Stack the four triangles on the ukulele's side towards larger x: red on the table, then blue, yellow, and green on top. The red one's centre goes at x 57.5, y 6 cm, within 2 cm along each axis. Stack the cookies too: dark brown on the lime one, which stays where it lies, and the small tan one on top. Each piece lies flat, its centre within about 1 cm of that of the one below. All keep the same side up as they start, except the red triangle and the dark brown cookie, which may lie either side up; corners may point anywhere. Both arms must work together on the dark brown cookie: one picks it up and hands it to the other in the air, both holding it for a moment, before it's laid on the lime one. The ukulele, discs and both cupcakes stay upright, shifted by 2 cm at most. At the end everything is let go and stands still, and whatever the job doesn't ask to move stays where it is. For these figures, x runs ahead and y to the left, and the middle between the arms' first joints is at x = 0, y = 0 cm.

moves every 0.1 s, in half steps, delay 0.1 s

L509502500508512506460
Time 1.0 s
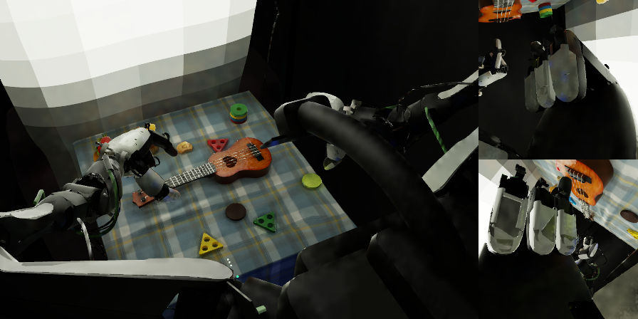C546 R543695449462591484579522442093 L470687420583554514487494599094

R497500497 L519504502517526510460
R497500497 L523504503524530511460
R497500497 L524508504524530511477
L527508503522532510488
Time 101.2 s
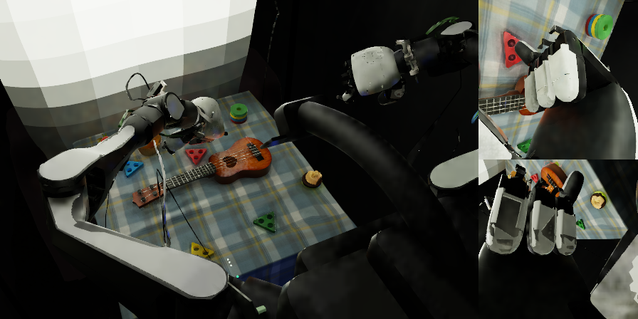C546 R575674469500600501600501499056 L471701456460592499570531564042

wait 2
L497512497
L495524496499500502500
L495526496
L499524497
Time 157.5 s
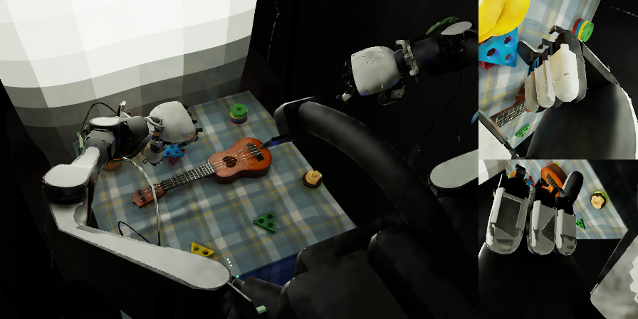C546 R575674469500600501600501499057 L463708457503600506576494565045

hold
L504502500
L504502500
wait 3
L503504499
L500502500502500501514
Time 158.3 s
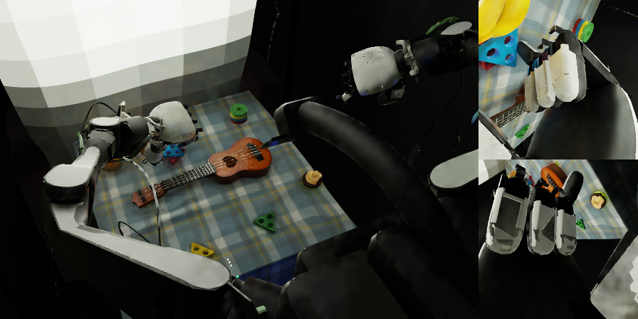C546 R575674469500600501600501499057 L463708457503600506576494564045

L500502500502500501512
L500500500500500500506
hold
hold
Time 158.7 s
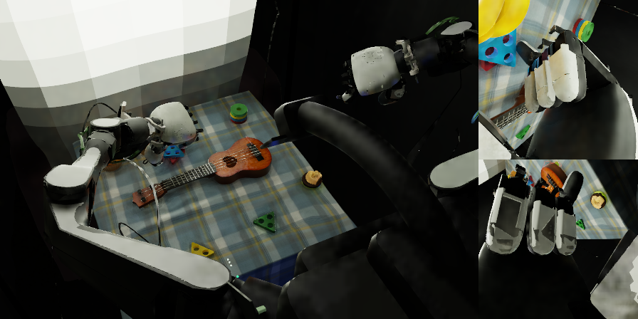C546 R575674469500600501600501499057 L463708458502600507576494564046

hold
L501482498500500500506
L502466495500500500506
L514448463498496504511
L517438433495490506510
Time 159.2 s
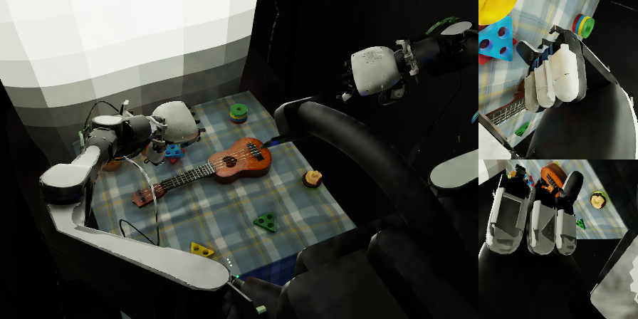C546 R575674469500600501600501499057 L465706456501600506576495564048

L518448416497490507508
L516458420499488506506
L513470422499488508505
L514480423499488506500
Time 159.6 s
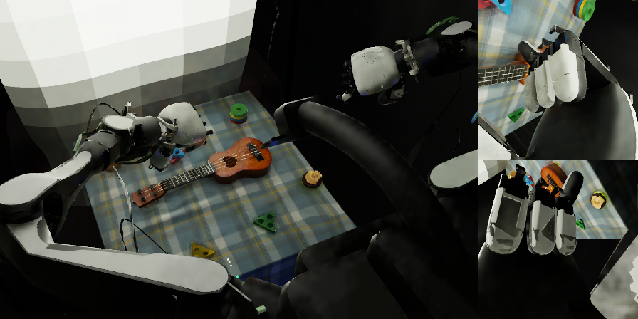C546 R575674469500600501600501499057 L469698443496600502572501570053

L519486423502488505500
L518492420499488506500
L519498419500486504500
L520496421503486503500
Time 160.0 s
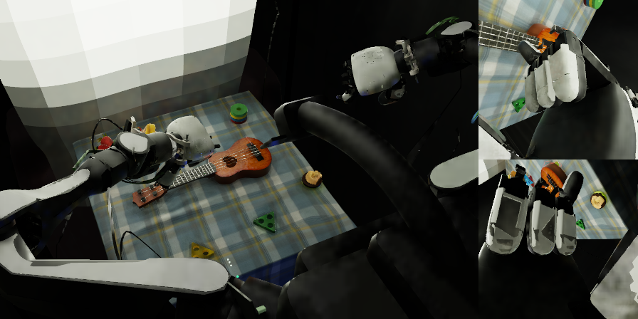C546 R575674469500600501600501499057 L473696429492600502565504576054

L519498419501486503500
L520500417502488501500
L519500419503486499500
L521500419503486499500
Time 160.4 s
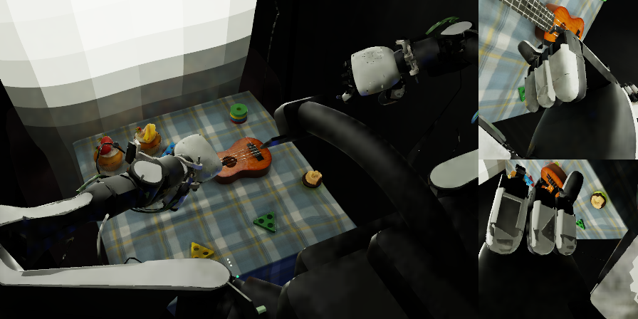C546 R575674469500600501600501499057 L477696415491600503558503581054

L518508420501488498500
L518518420498488495500
L517520427497490497500
L509514449498494499500
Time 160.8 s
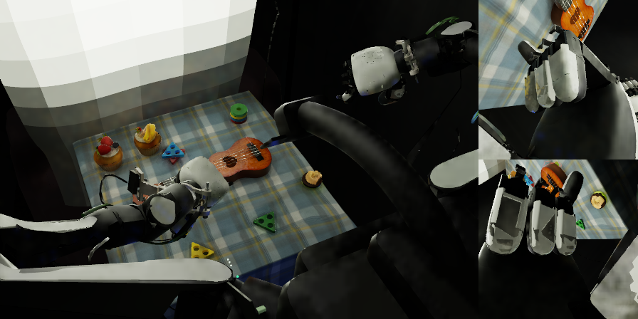C546 R575674469500600501600501499057 L481698401494600503551501586054

L508516462497496497500
L506520468497494497500
L505522469497494497500
L507518475497496497500
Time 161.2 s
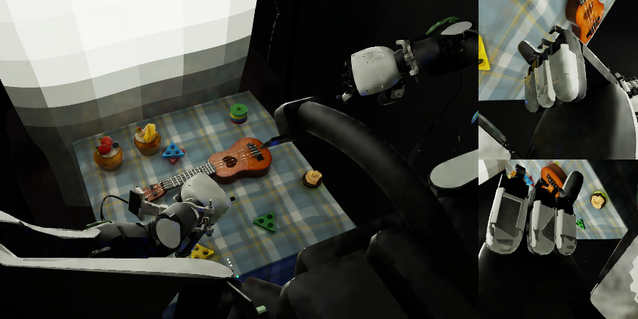C546 R575674469500600501600501499057 L483701394495600502548501588054

L507516479
L507512484497498497500
L507510484
L507510485
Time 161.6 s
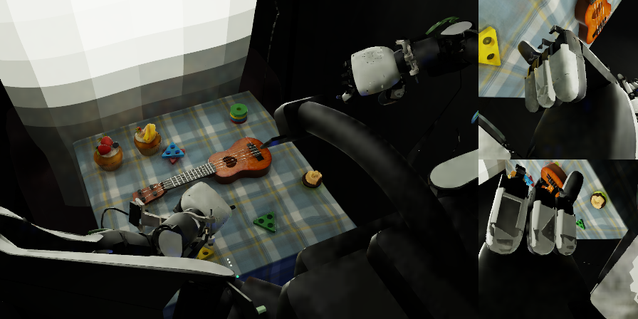C546 R575674469500600501600501499057 L483703391497600500546501589054

L507510485499498497500
L507510485
L504506491
L504502495
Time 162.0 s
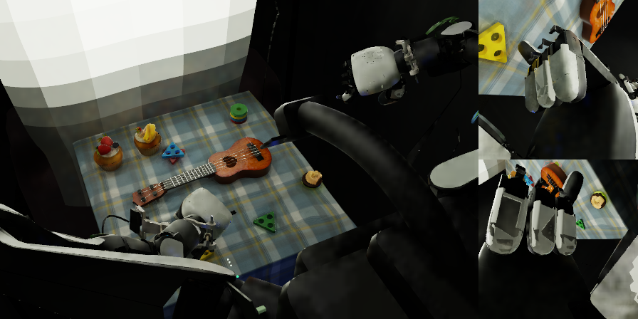C546 R575674469500600501600501499057 L484705389498600500545501589054

hold
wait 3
L503510497498496499500
L504520495
L505518494499496497500
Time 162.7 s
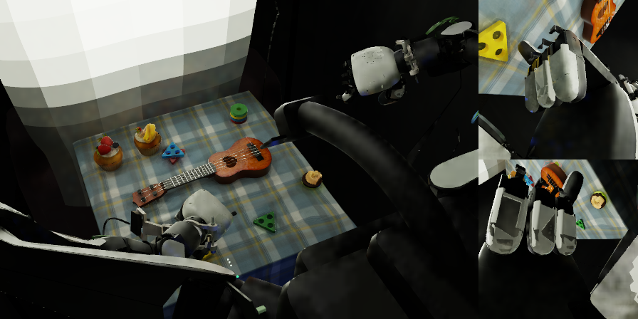C546 R575674469500600501600501499057 L485706388499600500544501590054

L504518495499498497496
L498516499
L498516499
L498516499
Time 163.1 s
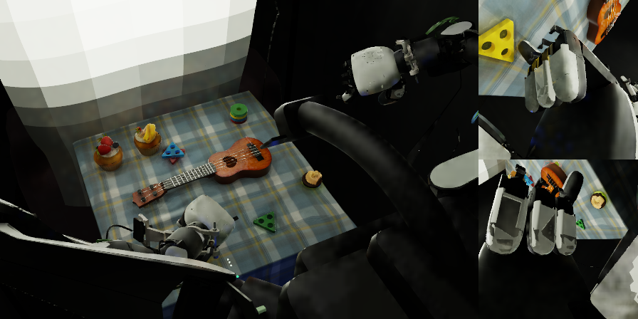C546 R575674469500600501600501499057 L486709387500600499543501590054

L499518502
L499512502
L497512501
L497516501
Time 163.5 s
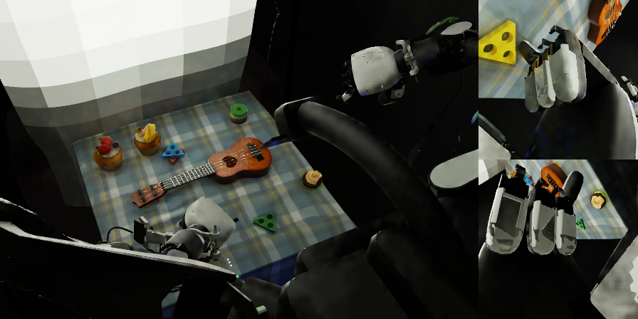C546 R575674469500600501600501499057 L486710387499600500543500590054

L497516501
L497514501
L497514501
L497514501
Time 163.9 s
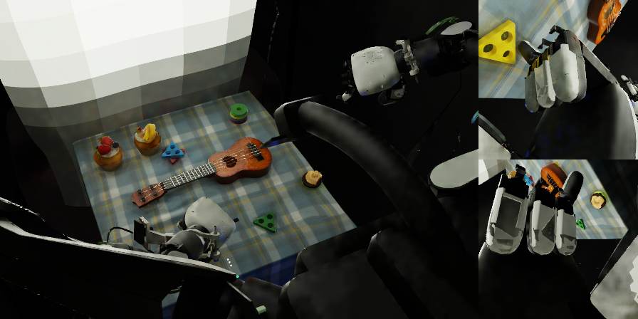C546 R575674469500600501600501499057 L486710387499600501543499590054

L497514501
L497514501
L497514501
L497514501
L497514501
L497514501
L497514501
L497514501
L497514501
L493502501
L488488501
L488492501
L488500501
L493508501
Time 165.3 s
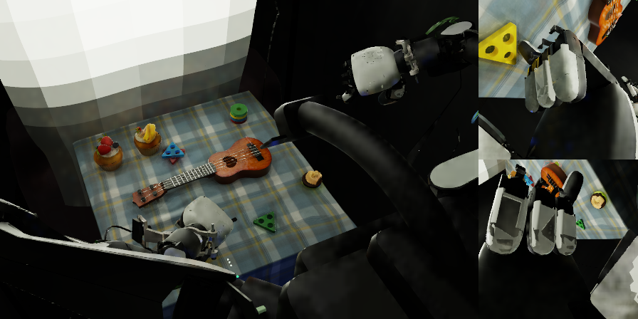C546 R575674469500600501600501499057 L485709387500600499543501590054

L497512501
L497514501
L498516499
L498514499
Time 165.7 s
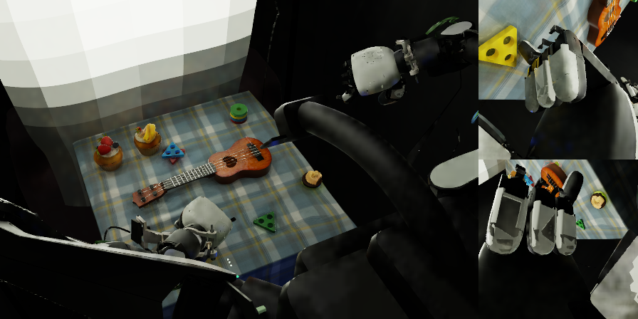C546 R575674469500600501600501499058 L484710388500600501543500590054

L498514499
L498514499
L498514499
L498514499
L498514499
L497514501
L498514499
L498514499
L497514501
L497514501
L498514499
L498514499
L498514499497500501495
L498514499497500501495
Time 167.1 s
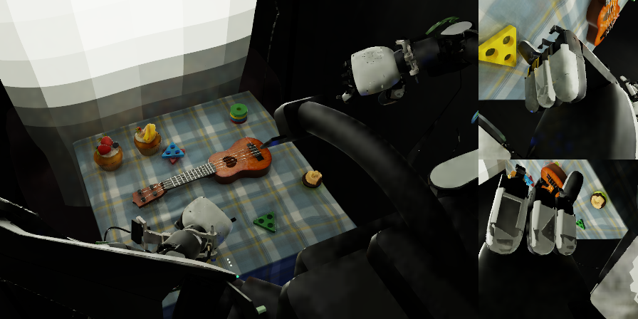C546 R575674469500600501600501499058 L484710388499600501543499590054

L498514499497500501495
L497514501496500500495
L497514501496500500495
L499512502498500499495
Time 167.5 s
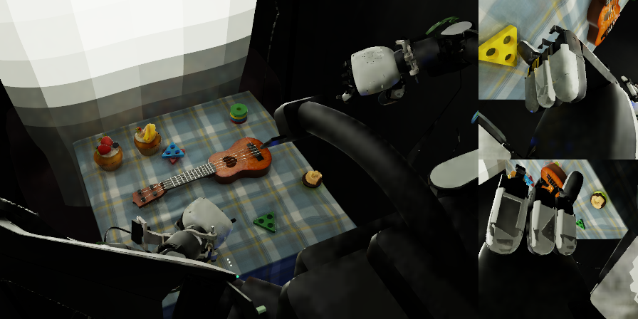C546 R575674469500600501600501499058 L484710387499600501543499590050

L498512499496500498495
L496510498496498500495
L498508499497498501495
L498508499498500499495
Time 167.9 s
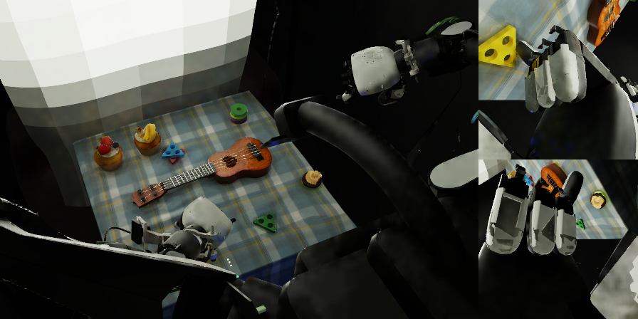C546 R575674469500600501600501499058 L484710388499600501543499590045

L499510497498500499495
L497510497497500501495
L497508497496500500495
L499508497496500500507
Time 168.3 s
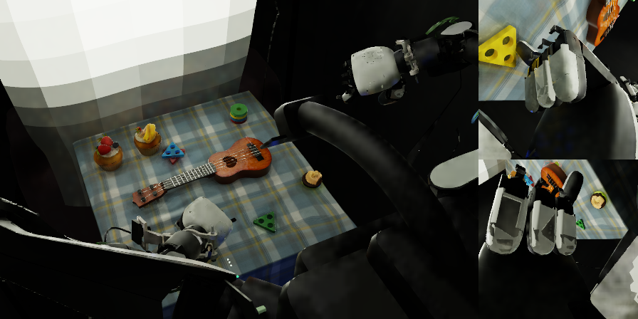C546 R575674469500600501600501499058 L484710388499600502543499590045

L496508498
L497508497
L497508497
L496508498
L497508497
L497508497
L496508498
L496508498
L497508497
L497508497
L496508498
L497508497
L497504497
L499500497
L501494498
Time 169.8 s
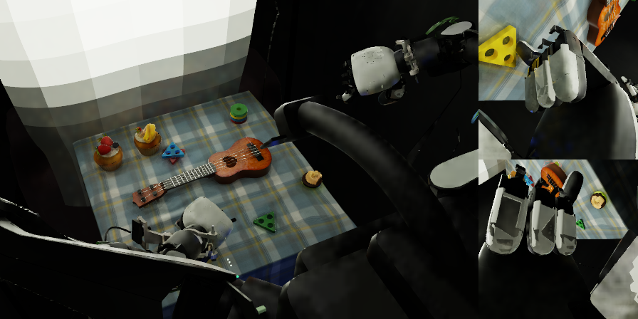C546 R575674469500600501600501499058 L484710388499600501543500590044

L501490498
L501480498
L499474497
L497478501
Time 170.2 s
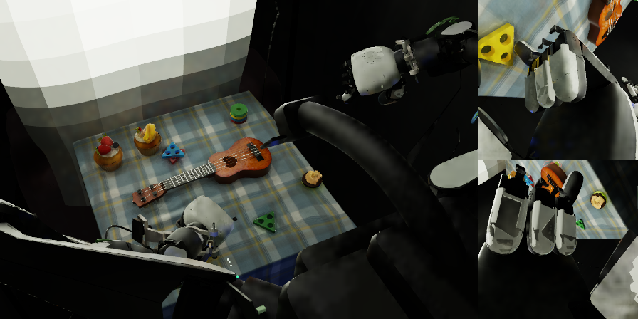C546 R575674469500600501600501499058 L485708387500600499543501590041

L495488502502498501507
L496498500
hold
hold
